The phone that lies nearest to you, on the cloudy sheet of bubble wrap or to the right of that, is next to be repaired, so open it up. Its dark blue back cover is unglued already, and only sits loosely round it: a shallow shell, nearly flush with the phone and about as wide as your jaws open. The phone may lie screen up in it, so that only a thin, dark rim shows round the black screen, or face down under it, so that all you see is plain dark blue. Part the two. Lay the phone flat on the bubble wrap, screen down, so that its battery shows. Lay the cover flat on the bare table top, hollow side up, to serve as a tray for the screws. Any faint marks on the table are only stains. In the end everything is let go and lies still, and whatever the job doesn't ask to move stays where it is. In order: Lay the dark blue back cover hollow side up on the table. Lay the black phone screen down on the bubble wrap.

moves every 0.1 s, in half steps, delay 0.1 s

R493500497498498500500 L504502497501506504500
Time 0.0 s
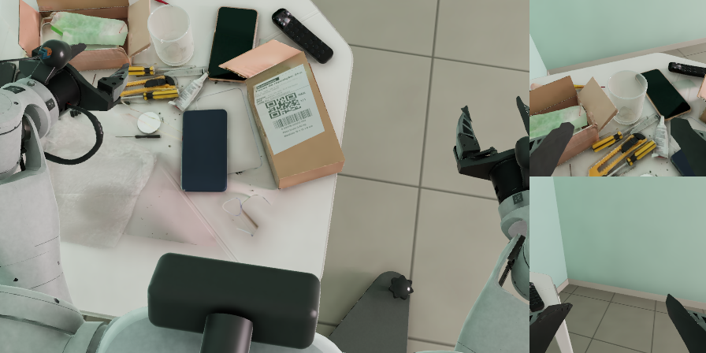C571 R583724357489523597599498512082e548722227 L437727377535557574590500457083e431723259

R485500494496494501500 L507502495501512506500
R474502492492490501500 L511506492502520510500
R468504489490488502500 L513508492502524514500
R464502487490488502500 L515512490502528516500e464492505
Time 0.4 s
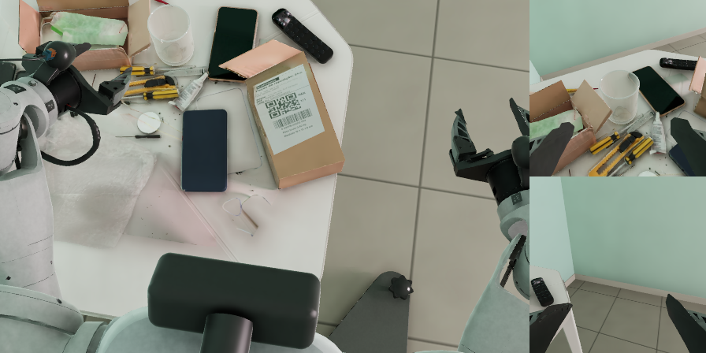C571 R579724356484528595598499517082e550722226 L439728376541558570584507446083e426722259

R461502486488486502500 L518512487503532518500e459490508
R459502486486484502500 L516512487503532518500
R459502486488486500500 L516510487503534518500
R457500484488486500500 L517510489501532518500
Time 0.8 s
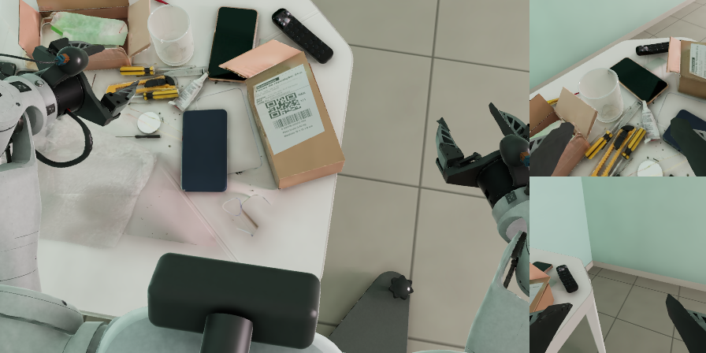C571 R571725353474535590596502527082e554721224 L443730373549562561567517428083e418720261

R457502484488484502500 L517508489503532520500e435472514
R459502486488484502500 L517508489505534519500e431468515
R459504486486486502500 L512514488503532520500
R459500486488486502500 L514512488501532518500
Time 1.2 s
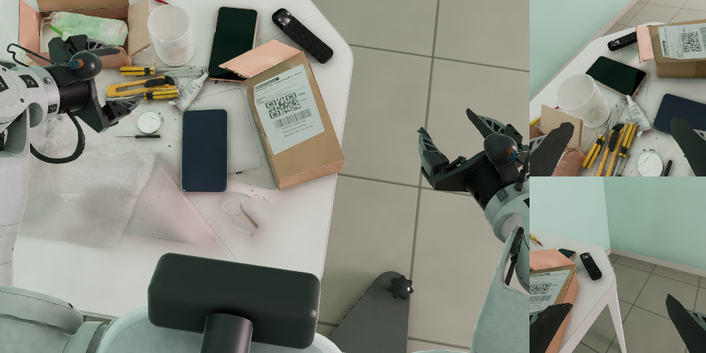C571 R563726350465544583593507536082e559719224 L447732371554567551546527415083e407715264

R457498486490484502500 L517506489503532518500e447464526
R459500486488484502500 L517506491503532520500e443458527
R459500486488484500500 L513510490503534522500
R459498486488486500500 L515508490503534520500
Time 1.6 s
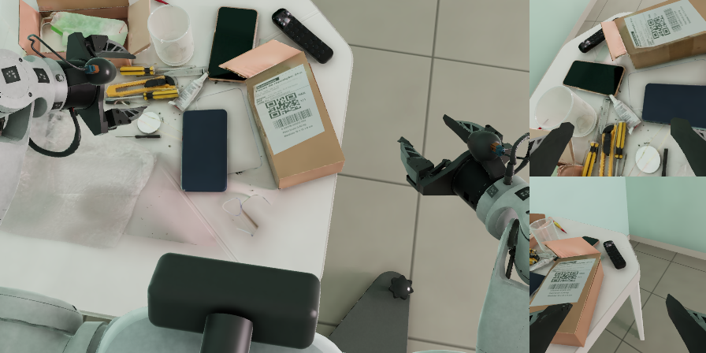C571 R555726346456550574589512545082e564718225 L451733368556573539520533408083e398708269

R457500486488486502500 L515506490503532518500e460458532
R457500486488484502500 L517506491505532517500e459452535
R459500486488484502500 L511508492505532519500
R459500486488484502500 L513508492503532518500
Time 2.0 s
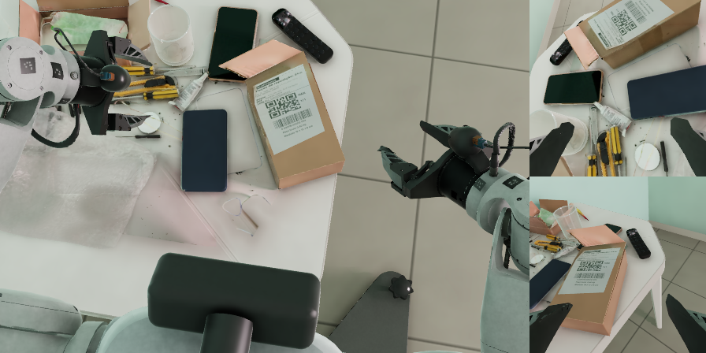C571 R547726343448556565583517552082e569716227 L455735366554579528494537407083e392701276

R459500486488484502500 L515506492503532518500e480460540
R459500486488486502500 L517504493505532517500e478456542
R461502486488486502500 L511504492505532519500
R459500486488484502500 L513504492505532519500
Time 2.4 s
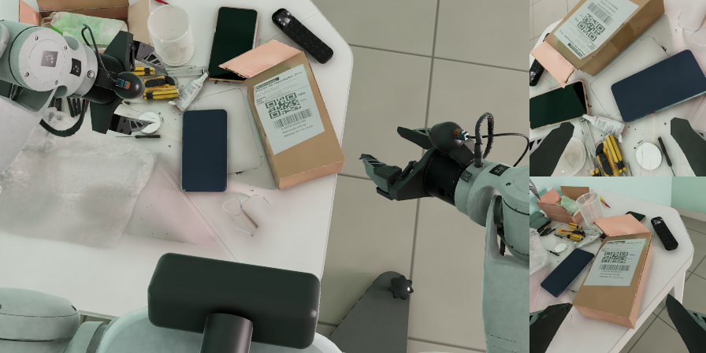C571 R538726340441560554577524559082e576713230 L459737363549585517467536413083e390695283

R461502486488486502500 L517504493505532517500
R461502486488486502500 L521504493505534517500e500468542
R463508483486486498500e598422521 L521504493505534517500e498462543
R465510483485484496500e574434533 L512502496505532519500
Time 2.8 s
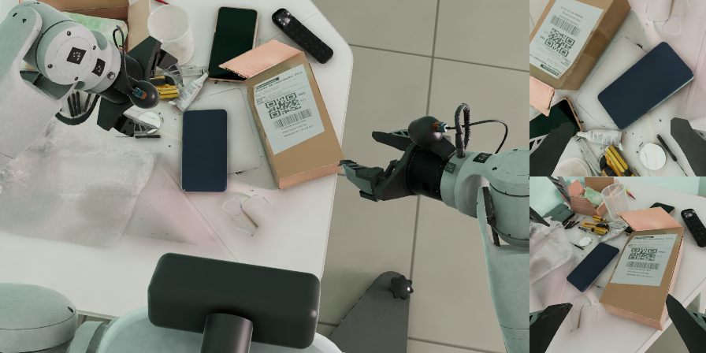C571 R530726337434563542570531564082e587706234 L463739360541591508443533425083e392692291

R463508483488484498500 L516502496505532517500
R464504487488486500500 L523504492504532516500
R463504485488486500500 L523504492504532516500e512474539
R483504493494490499500 L521504493504534516500e510466541
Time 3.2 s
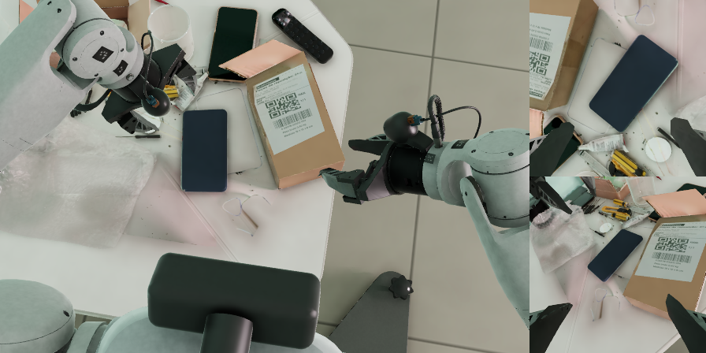C571 R522727334430566529563537568082e596696240 L466740358531595502423526441083e395689298

R496502499 L514502496505532519500
Re519472505 L516502496505532519500
Re523466507 L525504490504534516500
R504504499 L519506493504532516500
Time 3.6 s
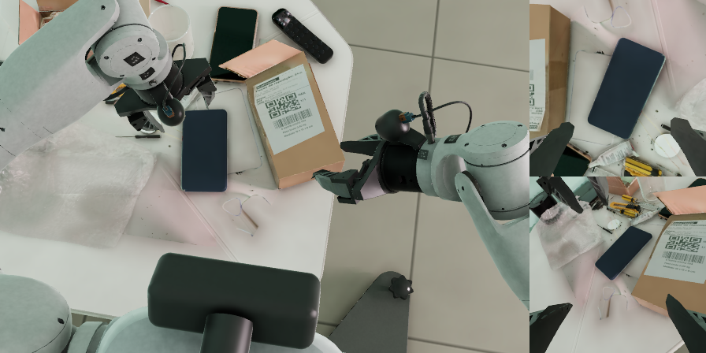C571 R521727334430566527562537569082e599692243 L469742356519598499409517462083e398684305

L517508493505532517500
L517512495505530517500e522468535
Re523462507 L517514495504530516500
Re526454508 L516520498504528514500
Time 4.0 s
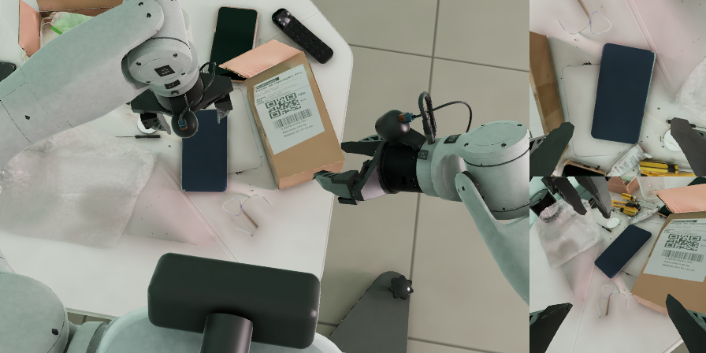C571 R521726334429565527561538569082e601690244 L472745354507600499401506484083e403679311

R504504499 L515528494504526514500
L509536495501514508500e517484518
L506536497e506480513
Re517464507 L497528505
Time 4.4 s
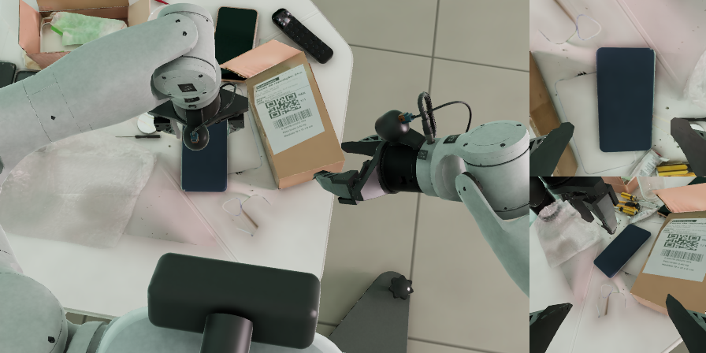C571 R521727334430566527562537569082e603686244 L475752353501600499400501495083e406678314

Re520460509 L497522505502500502500
R504502499 L500520500
L502518498e504476512
L502516498e504468516
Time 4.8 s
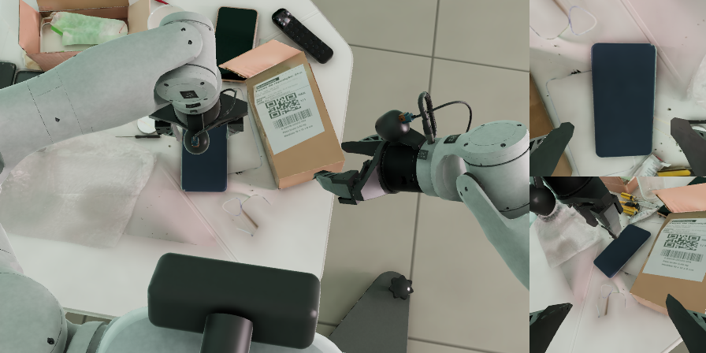C571 R522727334430566527562537569082e605682245 L475756352502600499400502495083e406677315

L495508507
Re511472506 L497508507500502502500
Re511470506 L498512502
L502510500e505482509
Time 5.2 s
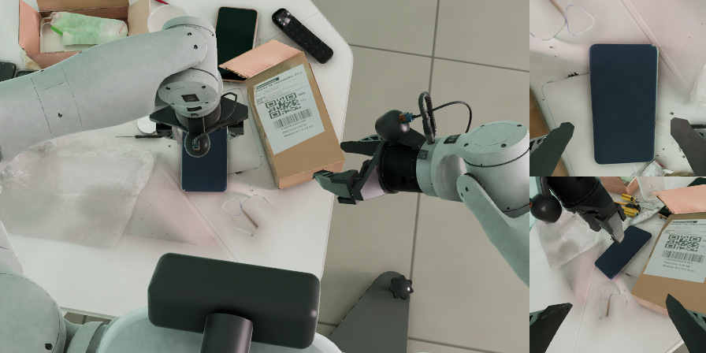C571 R522727334430566527562537569082e606680246 L474758353500600500400500496083e407673317

L500506498e503482508
L497498507
L501498504
hold
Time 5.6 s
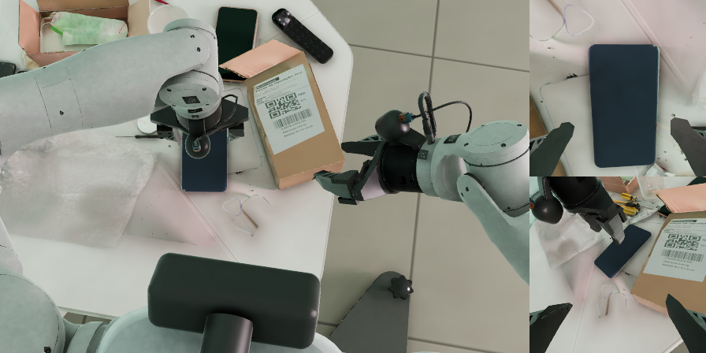C571 R521727334430566527562537569082e606679246 L474759353500600500400500496083e407672317

hold
hold
hold
hold
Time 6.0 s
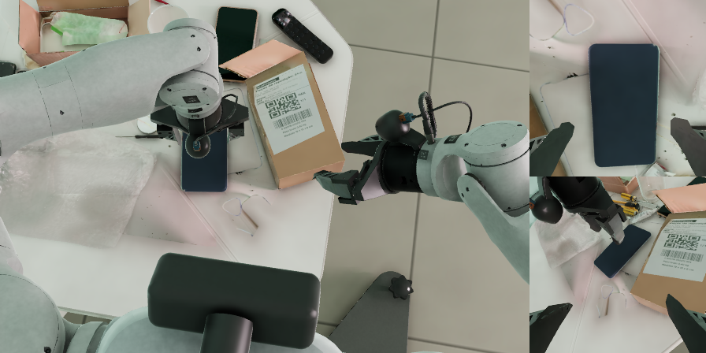C571 R521727334430566527562537569082e606678246 L474759353500600500400500496083e407672317

L498514474
L496528448
L494528446
L492526449
L494526450
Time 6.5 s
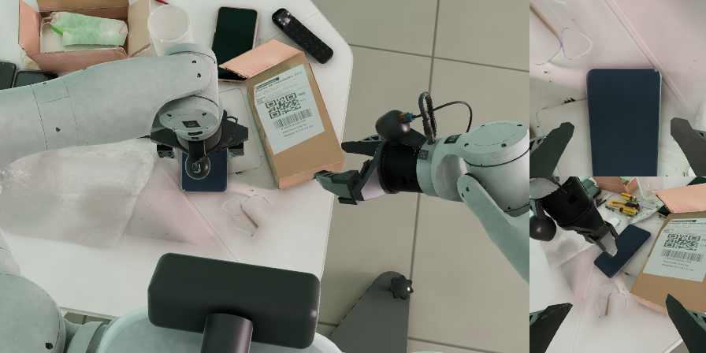C571 R521727334430566527562537569082e606678246 L474763345500600501400500496083e405673315

L494528446e489500492
L495516468e494492499
L495512481
L497514482
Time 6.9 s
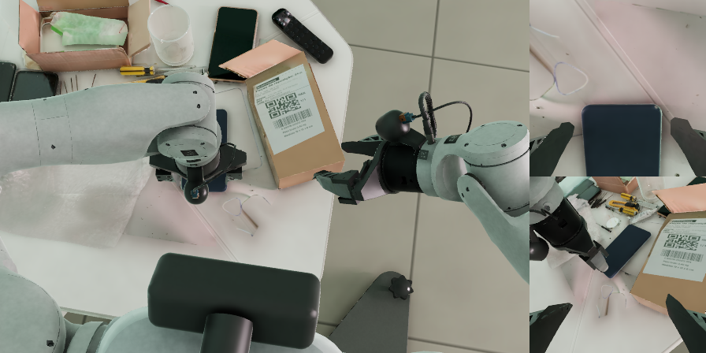C571 R521727334430566527562537569082e606678246 L474767338500600500400500496083e403674314

L496518476
L495516479
L496512484
L497510490
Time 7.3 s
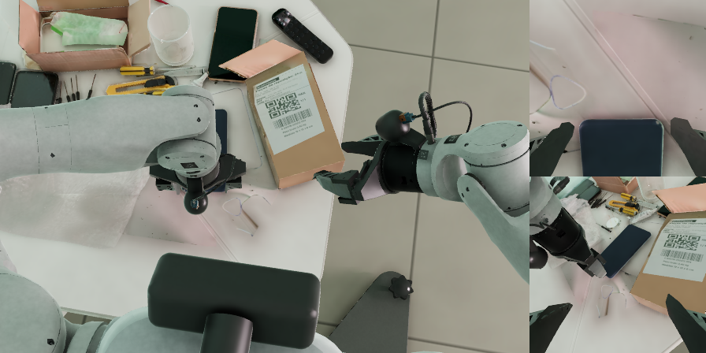C571 R521727334430566527562537569082e606678246 L473770334500600500400500496083e403675313

L497512494
L497514496
L497514496e505496505
L499514496e505496505
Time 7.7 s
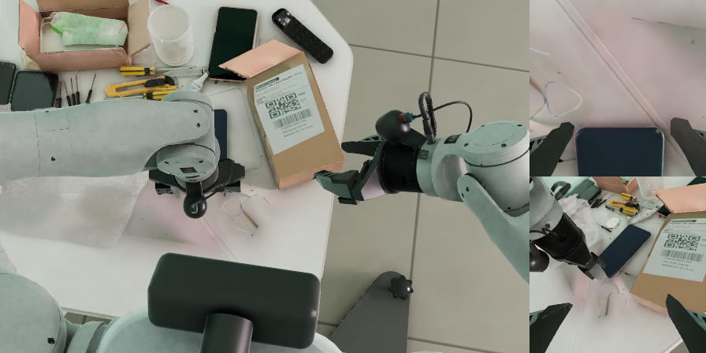C571 R521727334430566527562537569082e606678246 L473772333500600500400500496083e403675313

L500506500
hold
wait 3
L498504502
L499506504
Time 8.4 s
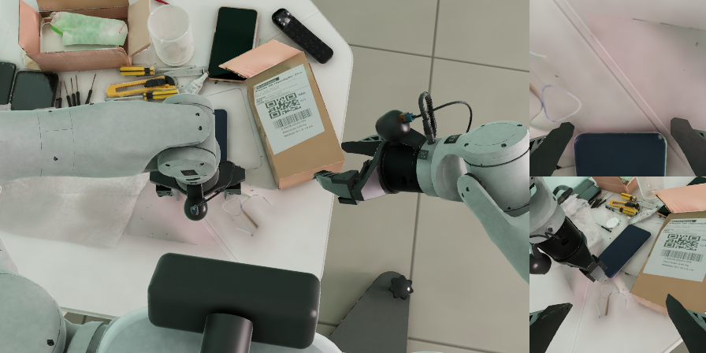C571 R521727334430566527562537569082e606678246 L473773334500600500400500496083e404675314

L499508506
L499508506
L497506509
L499504508
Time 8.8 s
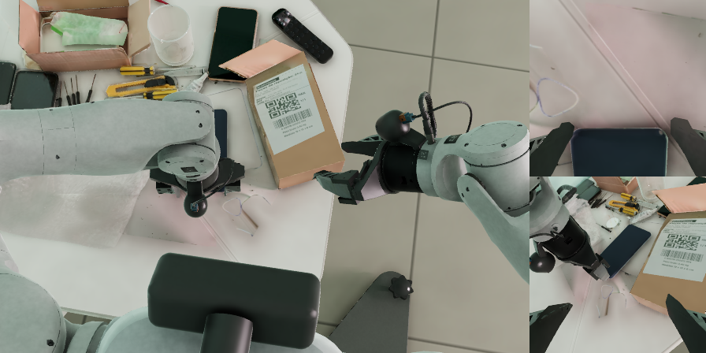C571 R521727334430566527562537569082e606678246 L473775336500600500400500496083e404675314

L500502510
L501500506
L501498508
L502498512
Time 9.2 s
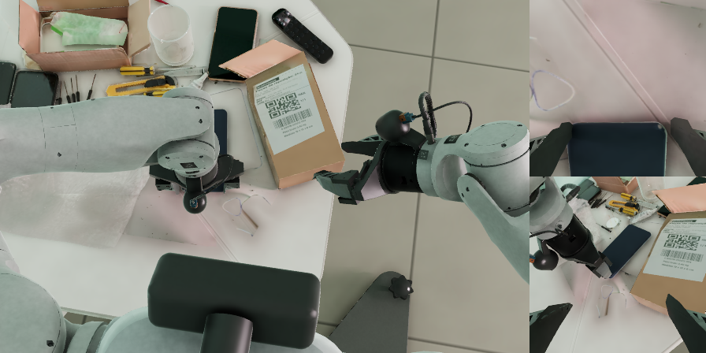C571 R521727334430566527562537569082e606678246 L472775337500600500400500496083e405675314

L500498514
L502498510
L502500510
L502500512
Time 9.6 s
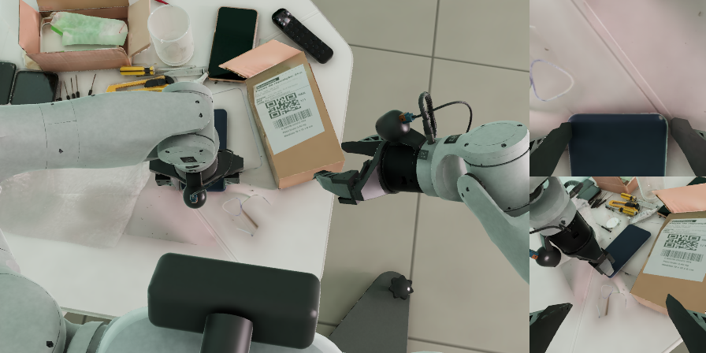C571 R521727334430566527562537569082e606678246 L472775339500600500400500496083e405675315

L502498512
L501498508
L502498510
L502500512
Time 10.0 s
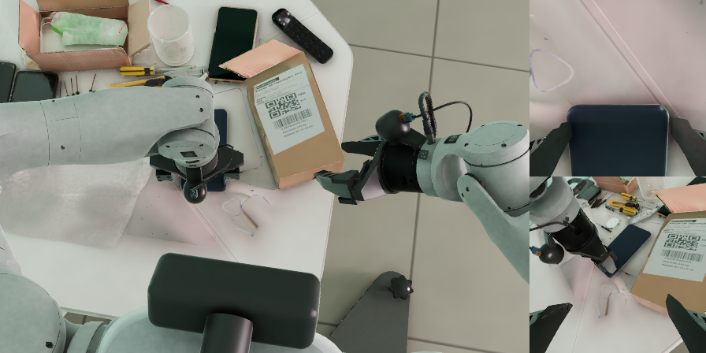C571 R521727334430566527562537569082e606678246 L472775341500600500400500496083e406675315

L502498514
L501498508
L502498510
L502500510
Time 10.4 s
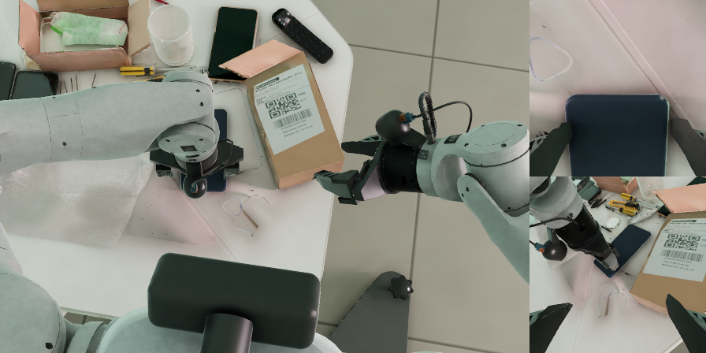C571 R521727334430566527562537569082e606678246 L472775343500600500400500496083e406675316

L502500514
L501498508
L501498504500500500483
L502498502500500500483
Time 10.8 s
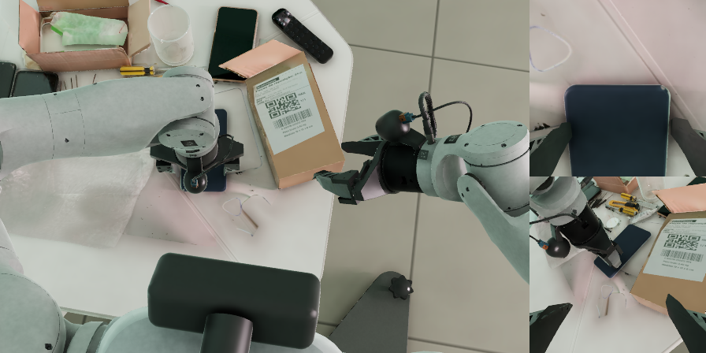C571 R521727334430566527562537569082e606678246 L472775345500600500400500496080e407675316

L500500500500500500486
L500500500500500500487
L500500500500500500487
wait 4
L500494500
L500490500
L500480500
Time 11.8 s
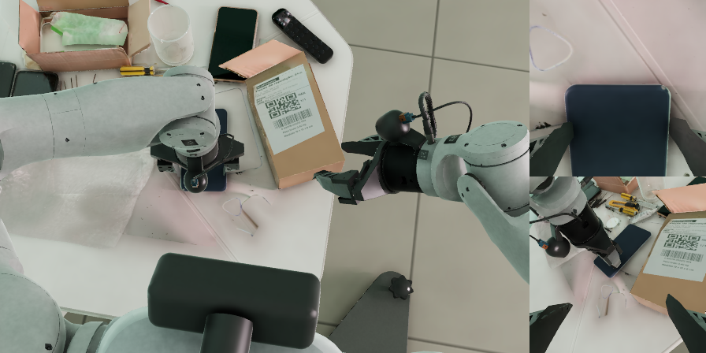C571 R521727334430566527562537569082e606678246 L472774345500600500400500496080e407674316

L500472500
L500462502500498498490
Re507484505 L502454502497496496490
Re507482505 L502454500495494493490
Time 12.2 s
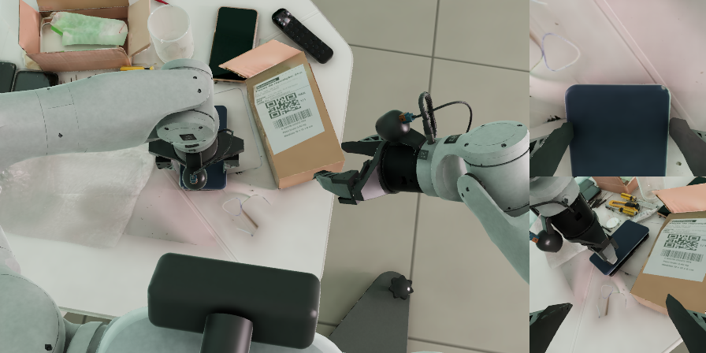C571 R521727334430566527562537569082e607678246 L472767344501600498400501495080e405672316

L504454497490492489490
L501458496486488488490
L503460495485484484490
L503464493481480483490
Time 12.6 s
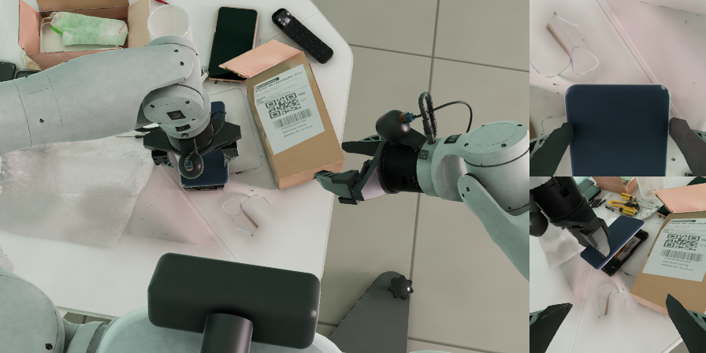C571 R522727334430566527562537569082e607676247 L474759342511599489401509487080e401669314

L505466493479480481490
R498500500502500502500 L505468495479480479490
R493500497505498505500e506484499 L505470493479478479490
R489502492509494509500e505484495 L503472491477478479490
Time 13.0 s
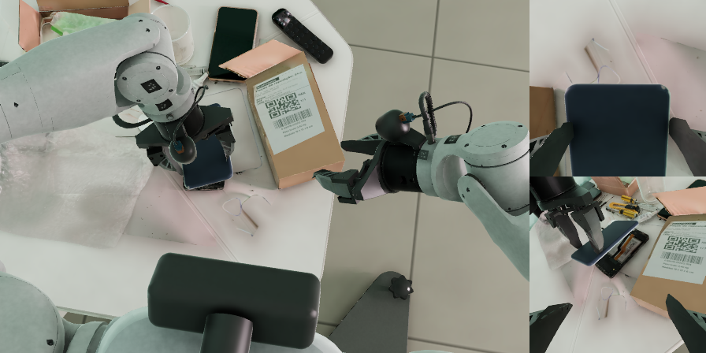C571 R521727334429564528561537570082e607676246 L476752340528593476407520470080e397668311

R487502492512492510500 L504472489477478479490
R485504492512492512500 L503472491477478479490
R482506491514492512500 L502470490477478479490
R482506489514490512500 L503472491477478479490
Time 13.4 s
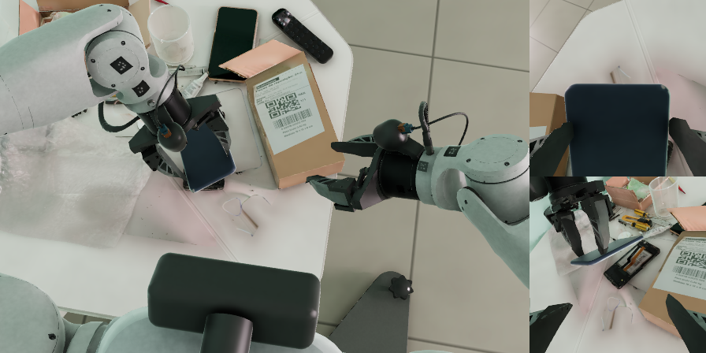C571 R517726333422555530553534578082e608675245 L478745337546582466416527453080e393668308

R482504489514490514500 L504472489477478479490
R482504491514492514500 L504472489477478481490
R480506489514490514500 L504470489477478479490
R480504489514490514500 L505472491477480479490
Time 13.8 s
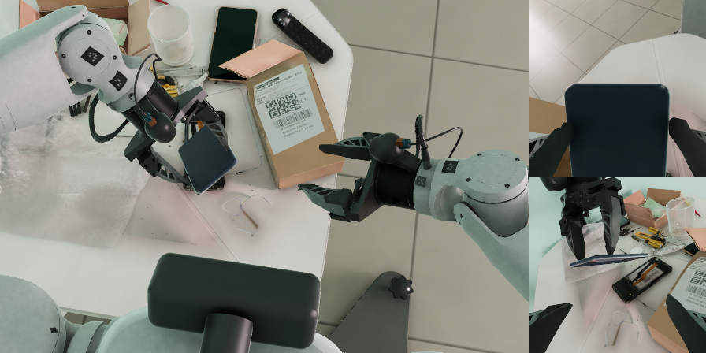C571 R513726331415543529544529585082e607676244 L480738334563567461429530436080e390668304

R482504491514490514500 L502474490477480479490
R482504489514490514500 L504472489477478479490
R480504489514492514500 L502472490477478479490
R480504489514492514500 L504472487477480479490
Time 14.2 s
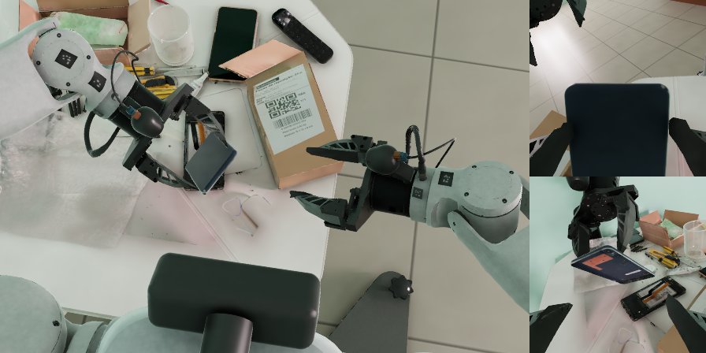C571 R509726329409531528536523591082e606680244 L481732332578549461444527422080e386669300

R480504489514490514500 L504472487475480482490
R480506491514490514500 L504472487475480480490
R480504491516490514500 L506472487477478479490
R482504491516492512500 L506474485477478479490
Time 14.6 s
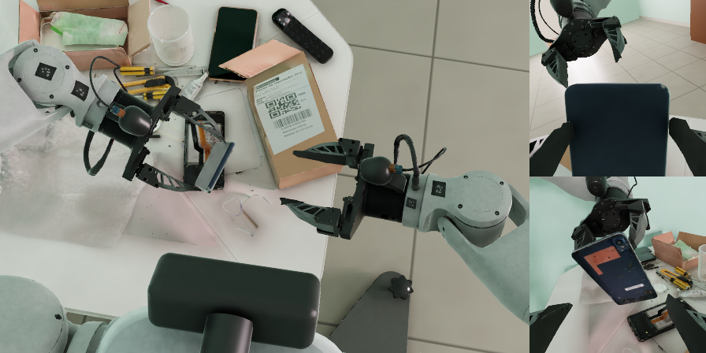C571 R505726327405519524527514595082e603685246 L483725331589530467460520411080e383669295

R482504491514492512500 L504472483475480480490
R489504494507494509500 L500486488484488490490
R491504495507494507500 L500488490487490492490
R489502494509494509500 L503482493486488486490
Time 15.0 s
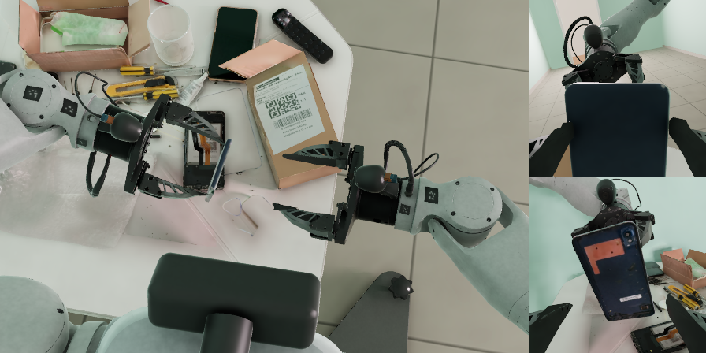C571 R503726326403511520521508597082e601690247 L483720329595517474472512405080e381669291

R487502494509494509500 L503486491486488486490
R493502495505496505500 L501494492491492493490
R495502497505498503500 L501494494491494495490
R493502497505498505500 L501490496491494493490
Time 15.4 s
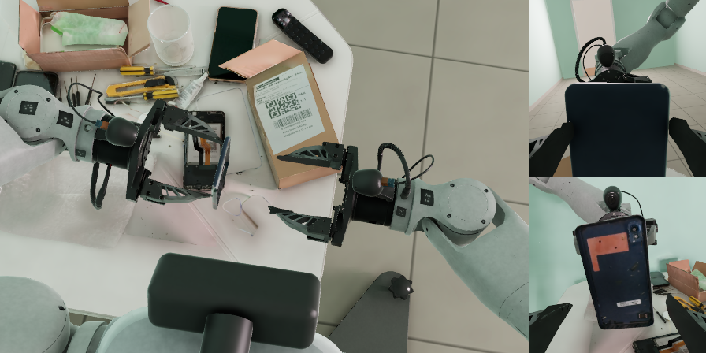C571 R501726325402506518518504598082e599692248 L484718328597508479479506403080e380669289

R491502493505496505500 L503490493491492493490
R491502493505496505500 L503490493491492493490
R493502495507496505500 L501488494491492491490
R495502497505496503500 L499492496493494493490
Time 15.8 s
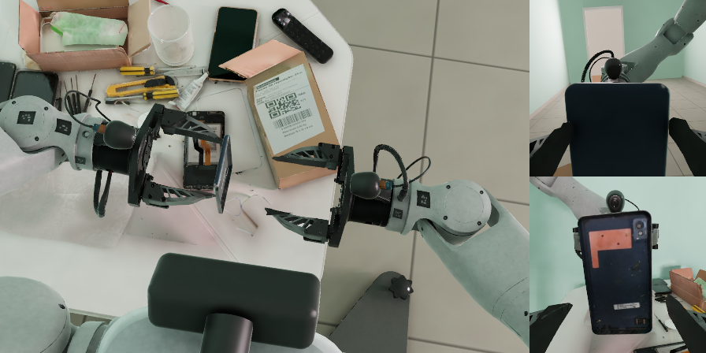C571 R500726324401501516516501599082e598694248 L485715327599501484484502401080e379669288

L499498496
hold
hold
hold
R484500490502502502460
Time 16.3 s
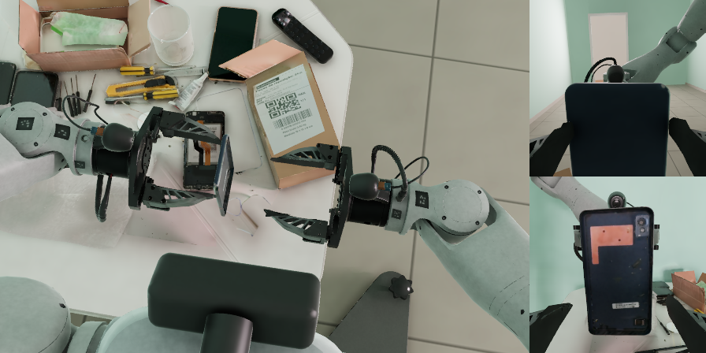C571 R499726324401501515515500599082e597695249 L485715326599500485485500401080e379669287

R469500482502504502460
R459502472502502502460
R460500474502502500466
R460500474502502500479
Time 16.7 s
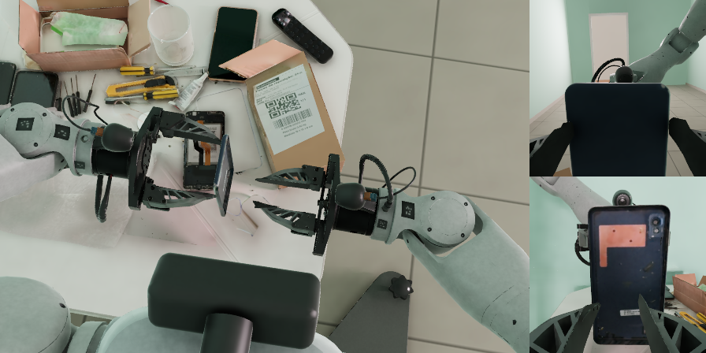C571 R493727321402500518518498598025e597696247 L485715326599500485485500401080e379669287

R464498477502502502492
R475500484
R480500487
R480500489
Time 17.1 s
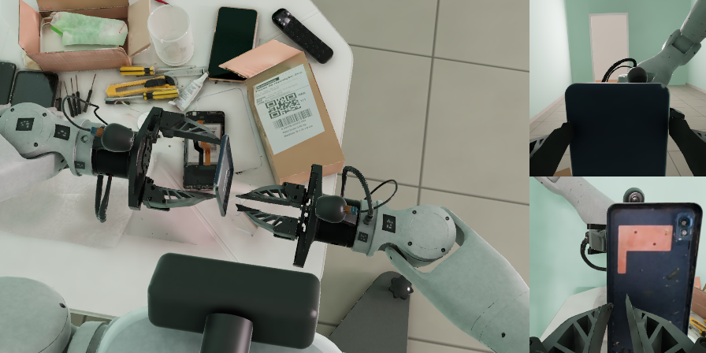C571 R487727318402499519519496598017e596697246 L485715326599500485485500401080e379669287

R480500489500502500500
R489500494
R489500496
R488500500
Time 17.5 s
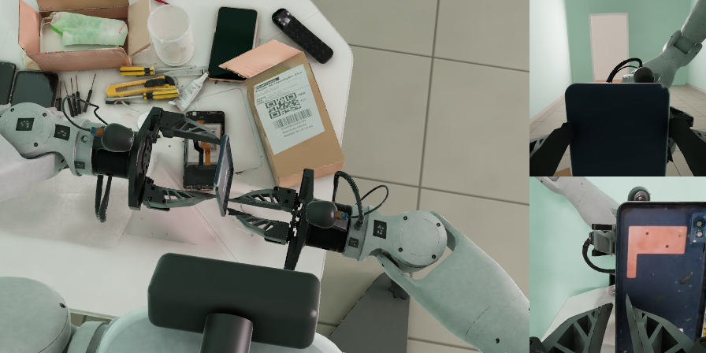C571 R485727316402500520520496598017e595698245 L485715326599500485485500401080e379669287

R490500500
R490500502
R486500504
R490500503
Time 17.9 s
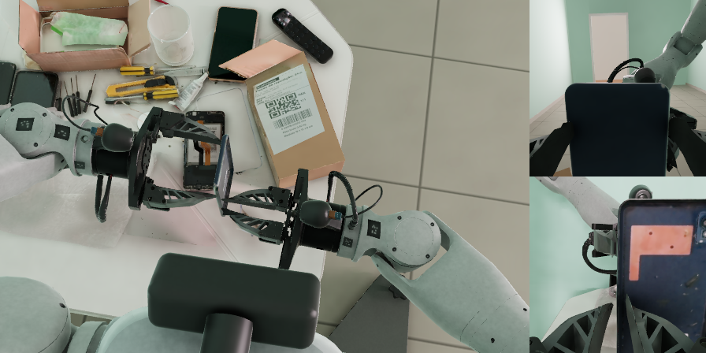C571 R482727317402499519519496598017e594699246 L485715326599500485485500401080e379669287

R496500501500500500483
R500500500500500500483
R500500500500500500494
hold
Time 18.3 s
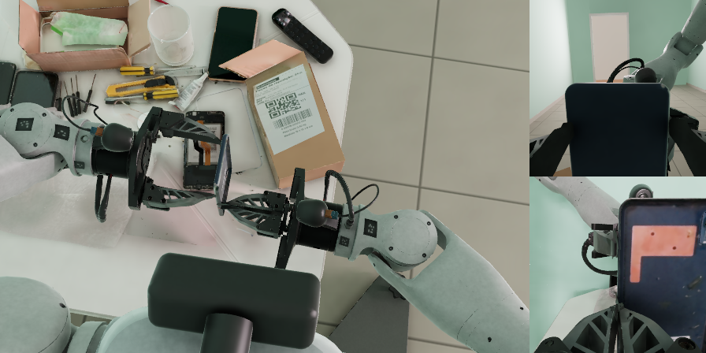C571 R482727317402499519519496598001e594700246 L484715326599500486486500401080e379669287

hold
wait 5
L500500500500500500514
hold
hold
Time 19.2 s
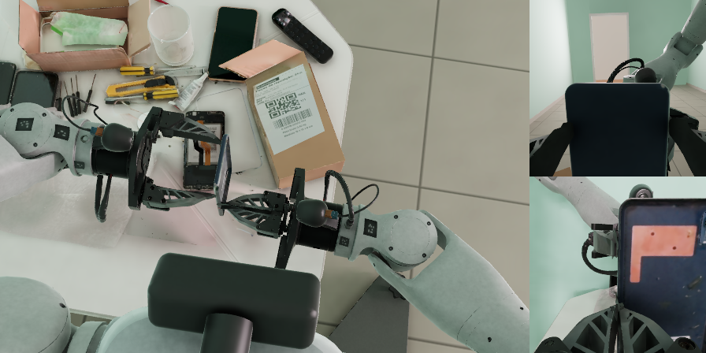C571 R482727317402499519519496598001e594700246 L484715326599500485485500401082e379669287

hold
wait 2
L490500502
L478500503
R506500499 L465504507500500502500
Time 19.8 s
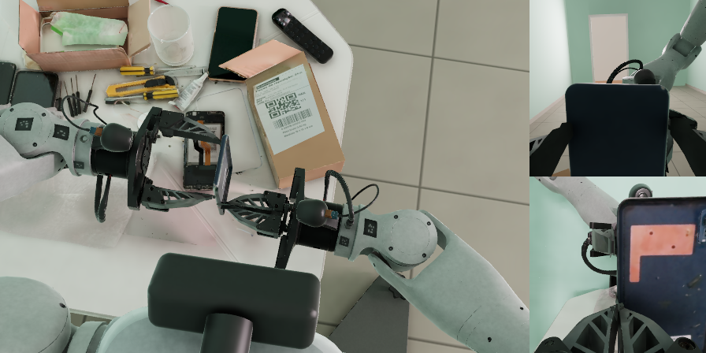C571 R482727317402499519519496598001e594699246 L483715326599499485485500401082e378669287

R514500498 L457508511503502504500
R517506493501496494500 L464512518510506511500
R515510490502494488500 L475514522517510516500
R511514490505492479500 L484512525521512515500
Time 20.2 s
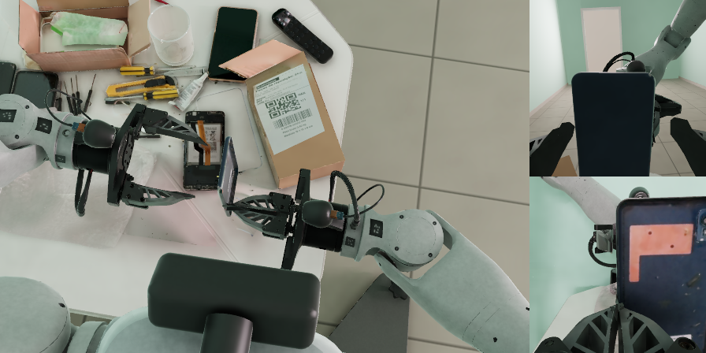C571 R484728316402503518518496598001e595697246 L476717328598507479479505402082e378668287

R508518487508488472500 L487514522521514517500
R506518487508486471500 L491516524521516519500
R504520485507486469500 L496516525523518519500
R502520484507486467500 L500516524523518519500
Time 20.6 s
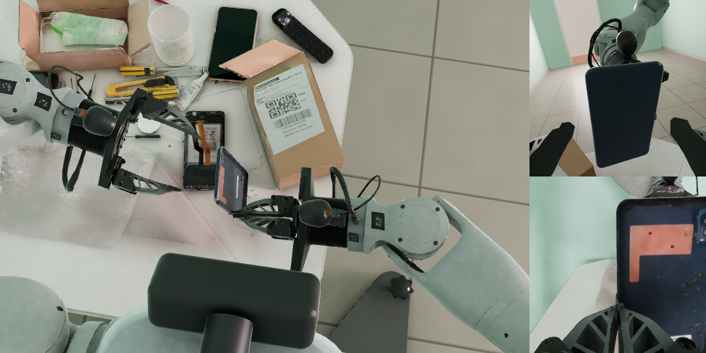C571 R486733314404524511508488599001e598694248 L474721331592523469465515407082e380667291

R500520484507486467500 L500516524525518520500
R500520484507486469500 L500516526525518520500
R502522484507486469500 L500514526525518520500
R500522484507484467500 L502516524525520520500
